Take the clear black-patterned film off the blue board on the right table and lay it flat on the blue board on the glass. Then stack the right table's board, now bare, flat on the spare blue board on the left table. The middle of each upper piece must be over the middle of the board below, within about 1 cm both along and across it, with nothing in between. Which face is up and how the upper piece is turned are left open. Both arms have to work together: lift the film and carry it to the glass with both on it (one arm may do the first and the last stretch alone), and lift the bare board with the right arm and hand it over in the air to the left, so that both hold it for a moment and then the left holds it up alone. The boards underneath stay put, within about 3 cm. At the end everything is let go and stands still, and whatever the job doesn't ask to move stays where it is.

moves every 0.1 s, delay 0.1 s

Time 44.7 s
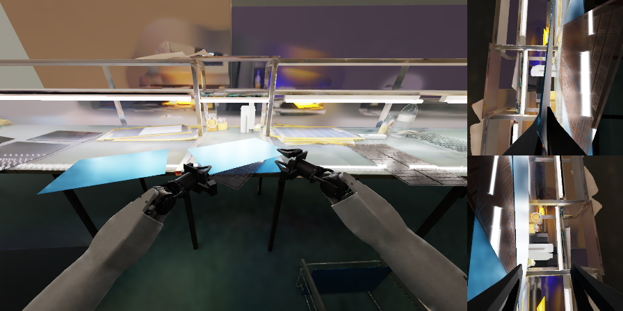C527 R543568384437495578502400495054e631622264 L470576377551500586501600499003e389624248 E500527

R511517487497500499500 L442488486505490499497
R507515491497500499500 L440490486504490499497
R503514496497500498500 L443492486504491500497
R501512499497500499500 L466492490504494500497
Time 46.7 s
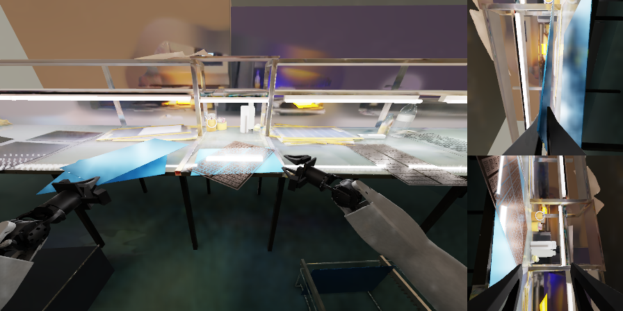C527 R546571380437497578501400497054e636622257 L373580360497499600500600501003e376618204 E500527

L464513496504497500497
L471508496504498501497
L482496497506499501497
L488493498505499501497
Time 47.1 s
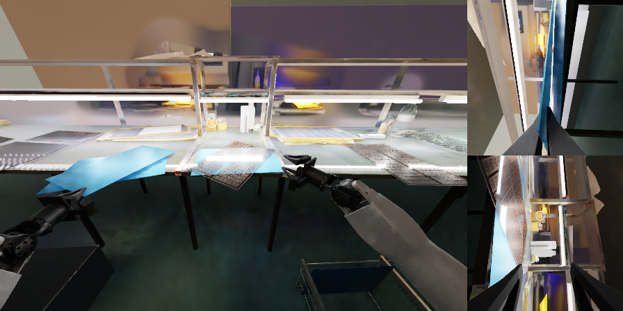C527 R546571380437497578501400497054e636622257 L361589359493499600501600501003e378619201 E500527

L495490499505500501497
L498488499504500501497
L499487499504500501497
L499487499504500501497
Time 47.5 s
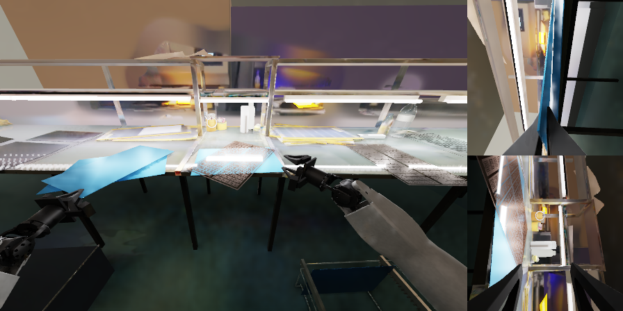C527 R546571380437497578501400497054e636622257 L360590359493498600501600502003e378620201 E500527

L500488499504500501497
L500487499504500501497
L500488499504500501497
L501490500503500501497
L501494500
L501497500
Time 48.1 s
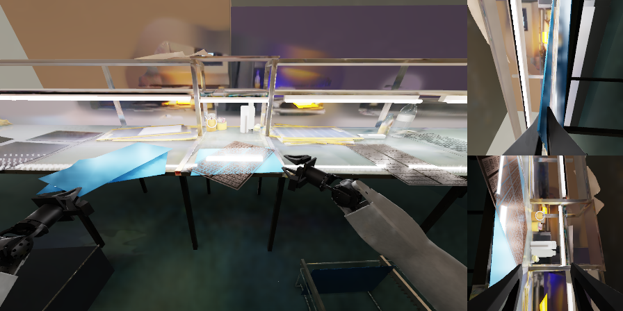C527 R546571380437497578501400497054e636622257 L359588359493496600500600504003e378620200 E500527

L501498500
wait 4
L497504499501500500497
L493509497
L492517496501500500497
L492525497
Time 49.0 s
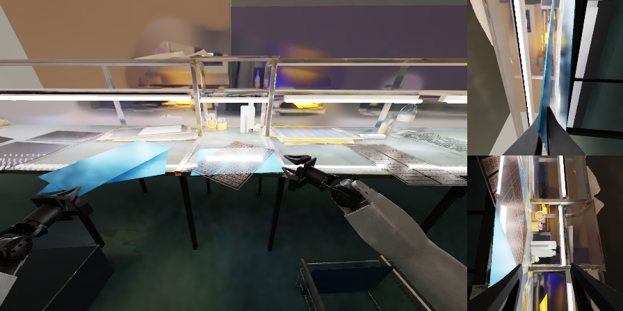C527 R546571380437497578501400497054e636622257 L358588358494492600498600507003e379620200 E500527

L495524498
L498519499
L499510499498500499497
L499506500
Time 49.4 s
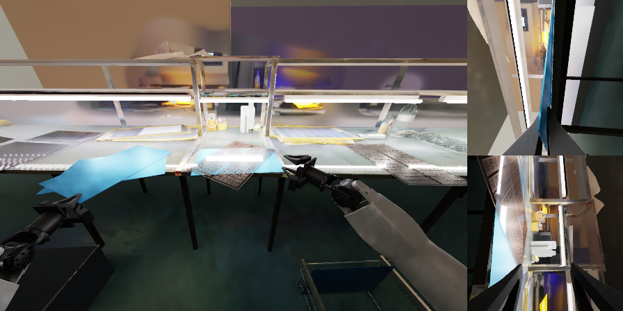C527 R546571380437497578501400497054e636622257 L357594358493494600499600506003e380621199 E500527

L499507500497500499497
L499507500496500499497
L499507500496500500497
L500508499
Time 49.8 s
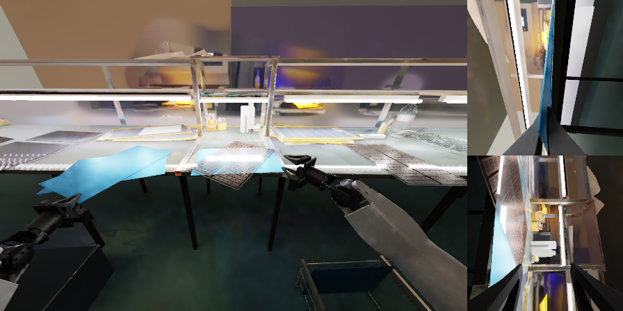C527 R546571380437497578501400497054e636622257 L357594358493495600499600505003e379621199 E500527

L500509499
L500510500
L500509500
L500508500
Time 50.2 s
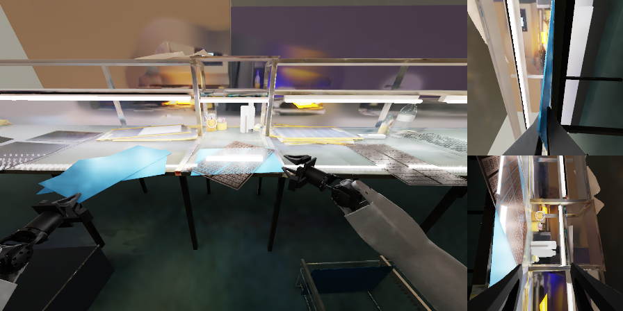C527 R546571380437497578501400497054e636622257 L357594357493496600499600504003e379620199 E500527

L500507500
L500505500
L500504500
L500504500
L500503500
L500503500
L500503500
L500502500
hold
L500501500500500500540
L500501500500500500540
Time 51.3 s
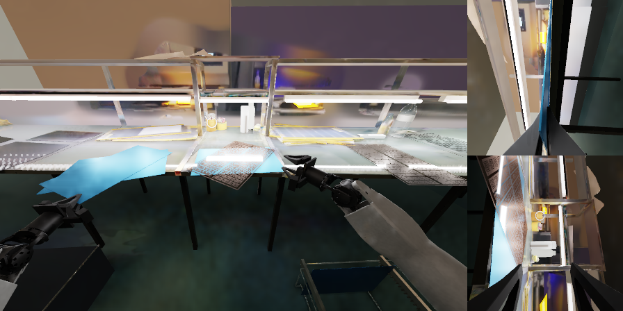C527 R546571380437497578501400497054e636622257 L357595357493496600499600504012e379620198 E500527

L500501500500500499537
L500500500500500500516
L500500495500500500505
L500501489
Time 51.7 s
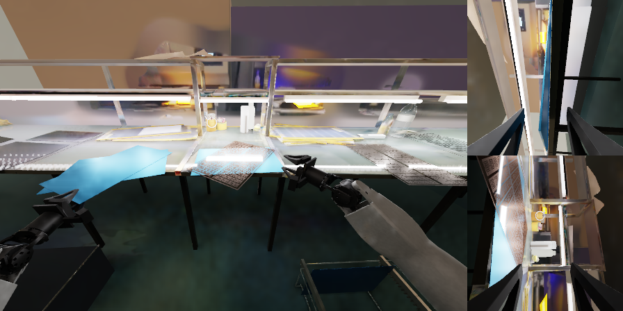C527 R546571380437497578501400498054e636622257 L357594357493496600499600504048e380621197 E500527

L501501479
L504505472
L505508466
L505510462
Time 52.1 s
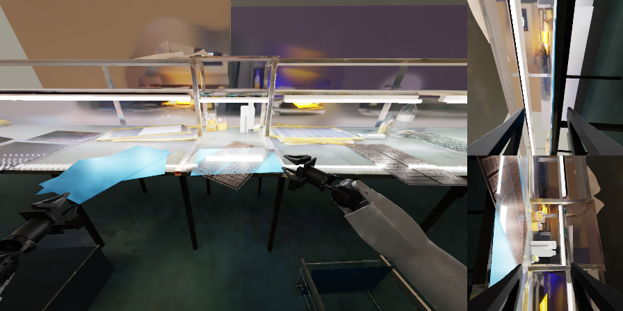C527 R546571380437497578501400498054e636622257 L357593347493495600499600505049e383622190 E500527

L504509465
L503508469
L503506478
L502503485
